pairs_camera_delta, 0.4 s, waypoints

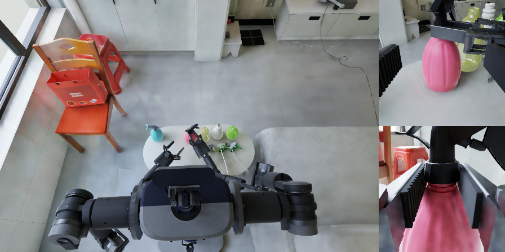R 9 40 1511, -48 -77 41, 88 -43 21, 30. L -70 124 1450, 59 -62 51, 80 52 -30, 73. Camera 1497, -1 -46 -89

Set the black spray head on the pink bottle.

R: position x=+0 y=+0 z=+0 rotation rx=+0.0 ry=-0.1 rz=-0.6 grip=+14 | L: position x=+0 y=+0 z=+0 rotation rx=+0.4 ry=+0.1 rz=-0.1 grip=+2
